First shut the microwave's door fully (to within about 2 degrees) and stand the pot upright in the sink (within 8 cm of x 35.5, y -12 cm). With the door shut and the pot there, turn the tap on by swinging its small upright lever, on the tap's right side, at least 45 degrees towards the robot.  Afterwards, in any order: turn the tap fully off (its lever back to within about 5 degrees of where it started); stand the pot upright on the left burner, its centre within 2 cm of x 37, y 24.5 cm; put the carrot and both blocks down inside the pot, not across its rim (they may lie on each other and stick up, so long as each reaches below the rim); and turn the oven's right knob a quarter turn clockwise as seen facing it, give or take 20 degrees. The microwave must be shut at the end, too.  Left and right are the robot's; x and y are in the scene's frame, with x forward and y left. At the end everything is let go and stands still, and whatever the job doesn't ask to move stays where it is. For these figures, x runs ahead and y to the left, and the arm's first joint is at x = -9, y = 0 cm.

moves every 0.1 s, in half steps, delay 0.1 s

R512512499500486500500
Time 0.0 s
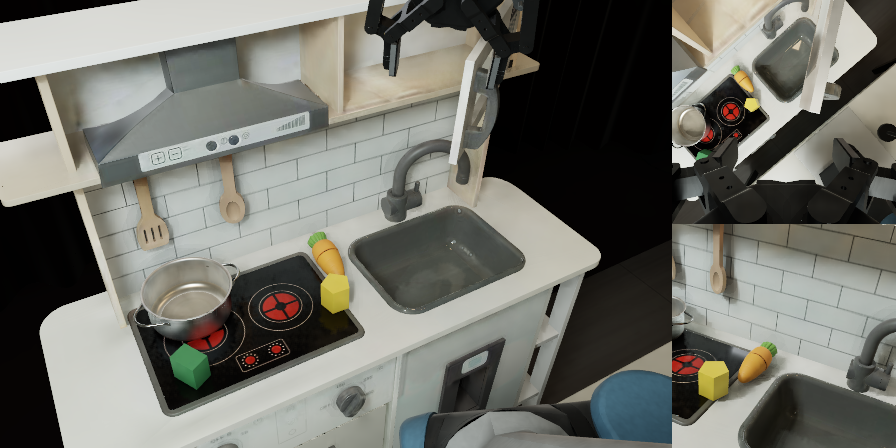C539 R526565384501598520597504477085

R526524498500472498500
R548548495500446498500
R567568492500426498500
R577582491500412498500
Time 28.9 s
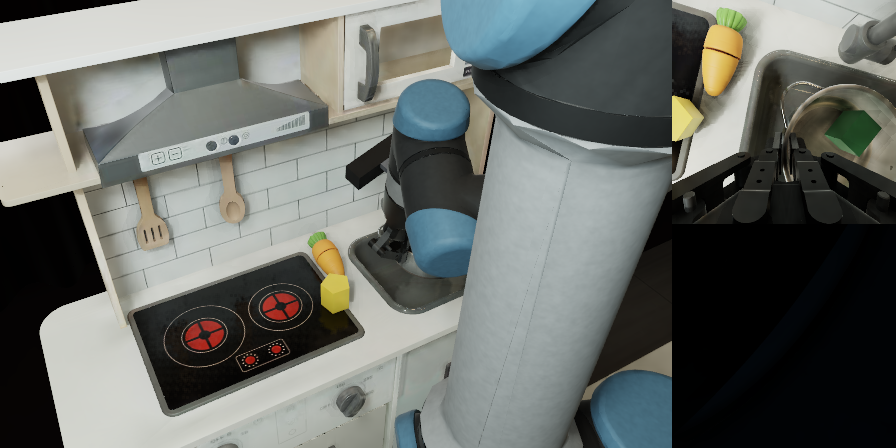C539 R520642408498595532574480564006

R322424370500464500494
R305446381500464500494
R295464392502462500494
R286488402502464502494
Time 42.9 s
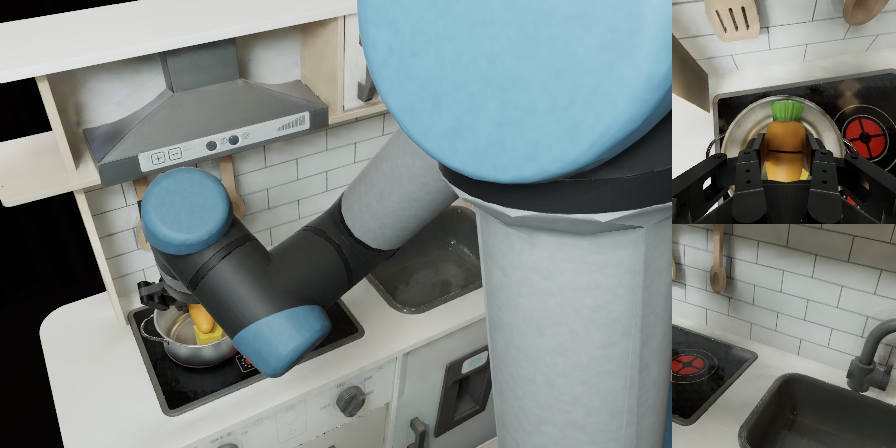C539 R457642387485587547595499531035

hold
hold
hold
R500500500500500500514
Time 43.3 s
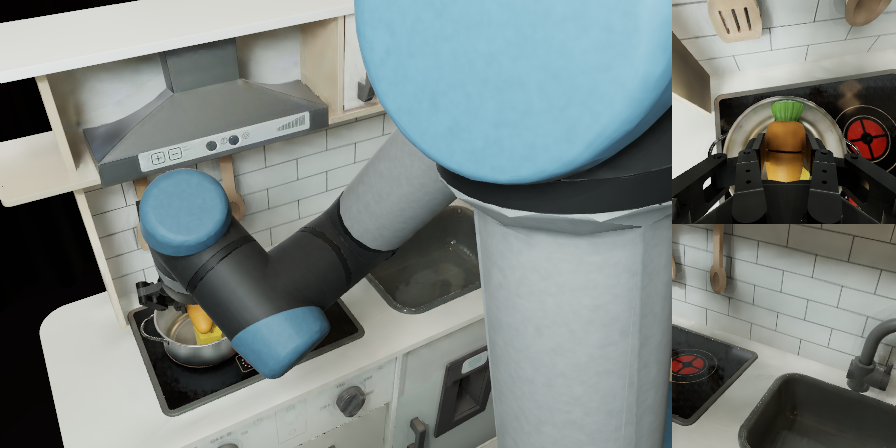C539 R457642387485587548595500531035

R500500500500500500512
R505478488500500500512
R509458479500498500512
R531452452502496494512
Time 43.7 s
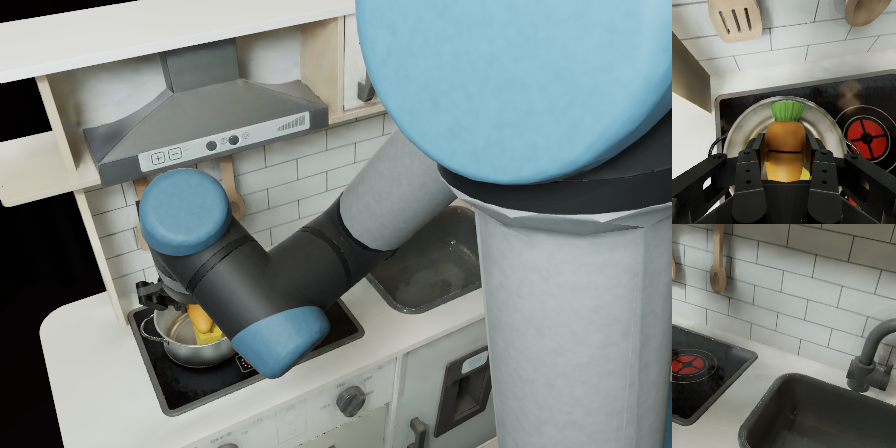C539 R457642387485587548595500531041

R551454429505492488500
R589484402509488479500
R618510383512486469500
R642544377516482463500
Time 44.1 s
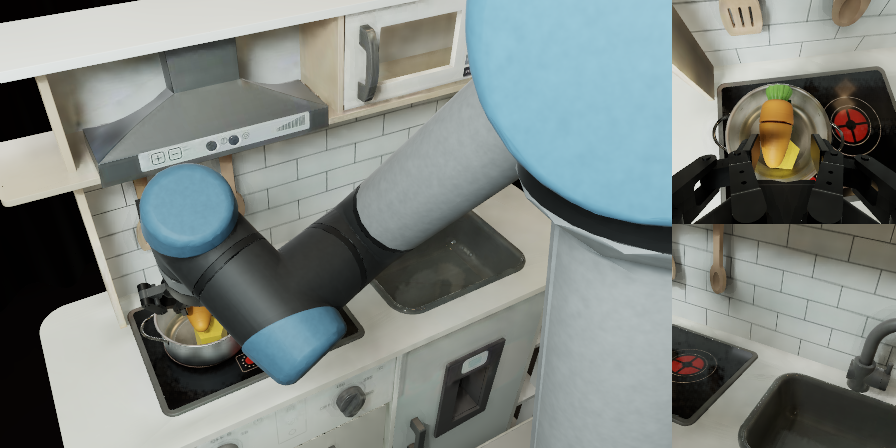C539 R462637379487586549594495534047

R656566376519482457500
R663592390521482453505
R665608403521482451505
R653632436523484449508
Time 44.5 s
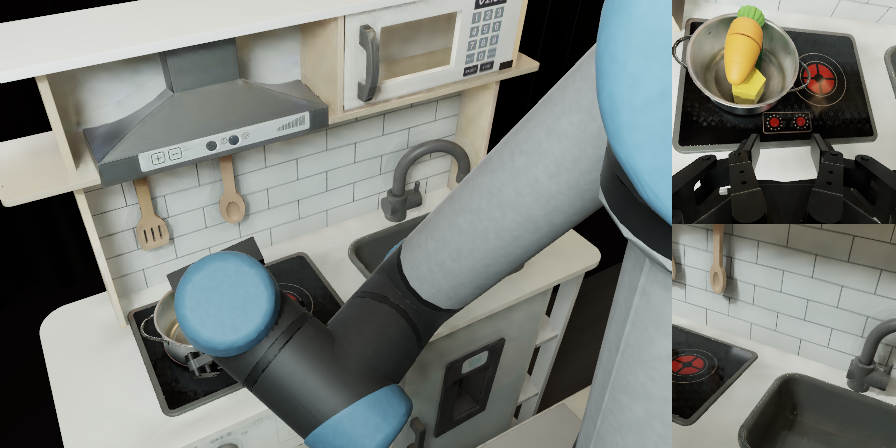C539 R479644365497583555589477539047

R641650465525486450508
R611638493521490459506
R585620514516494469500
R500500500500500500500
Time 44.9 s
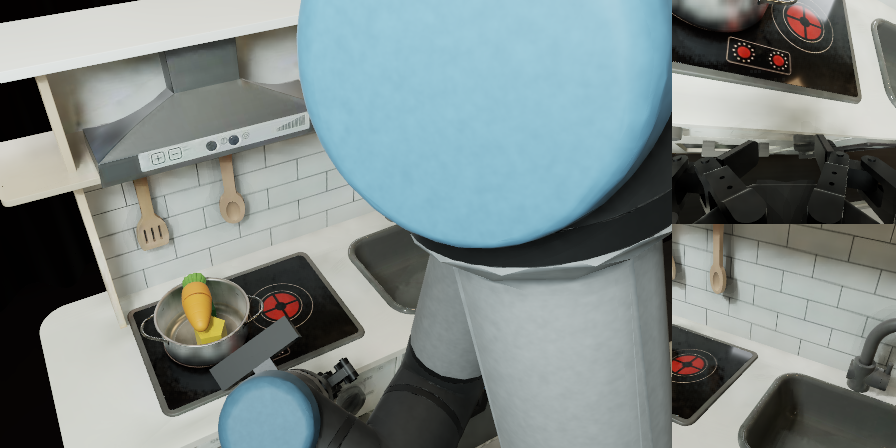C539 R493658360508578562581459541055

hold
R498492498
R500492498
R500496498
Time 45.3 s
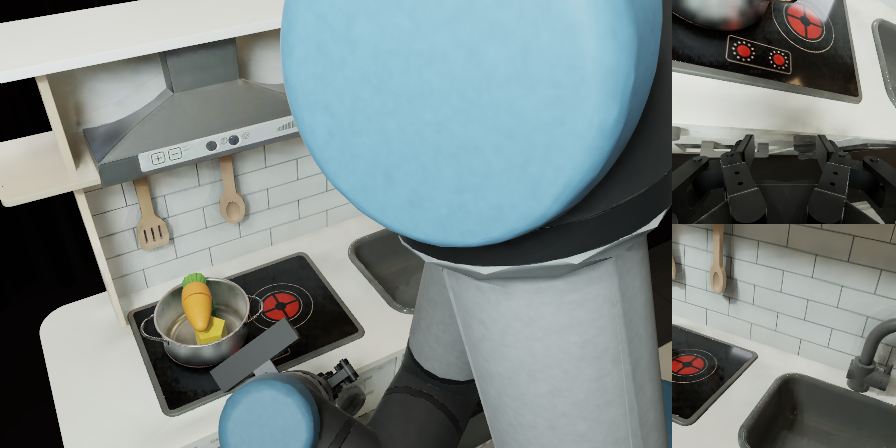C539 R493658360508578562581459541056

hold
hold
hold
hold
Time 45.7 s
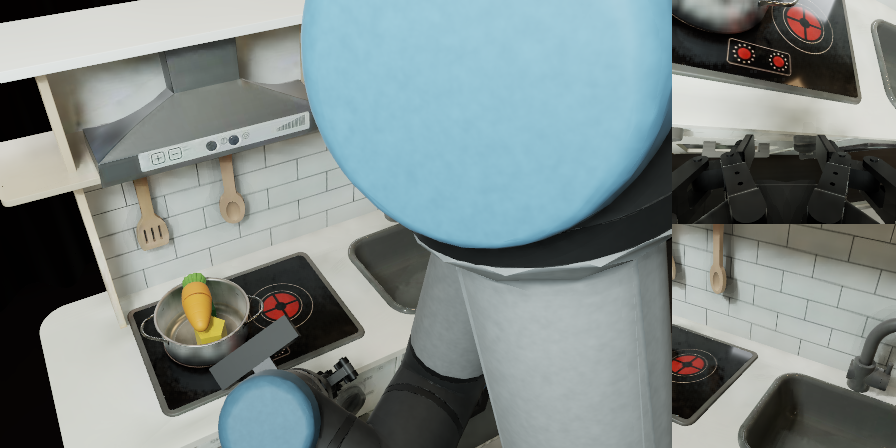C539 R493657360507578562582459541056

hold
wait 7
R512510493502500494500
R525522488505498490500
R534540494505498488500
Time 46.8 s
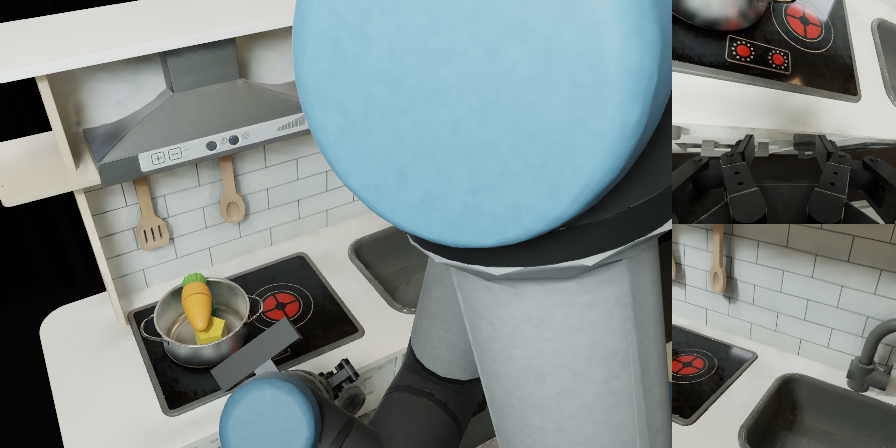C539 R493658360508578562581458541056

R540554505505498486500
R541562513505498486500
R539564521505498486500
R531550516505498490500
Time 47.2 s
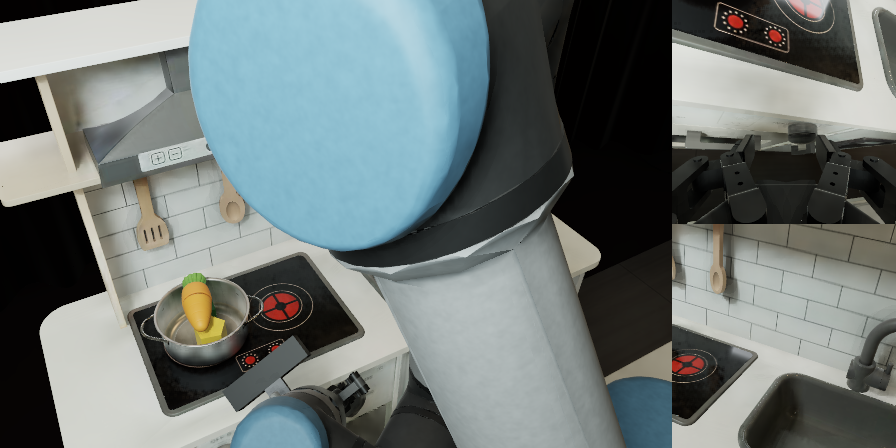C539 R498664360512576564578453541056

R521534511505498492500
R512518507
R506510504
R502504502
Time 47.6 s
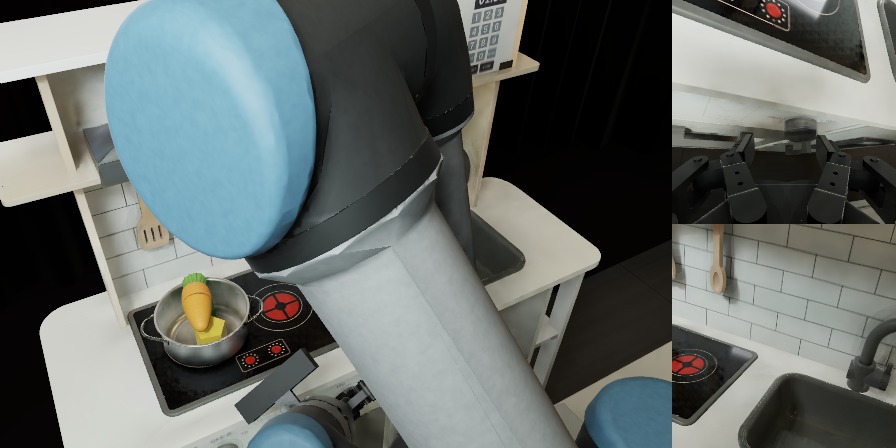C539 R501669362514574566576449540056

hold
hold
hold
hold
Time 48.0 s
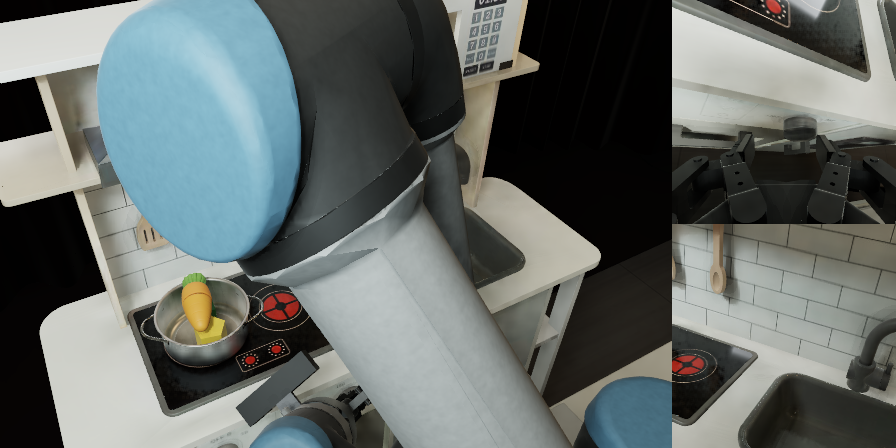C539 R501669362514574566576449540056

hold
R505510508498500502500
R511520515
R517530517
R521536517
R521536513
R519534509
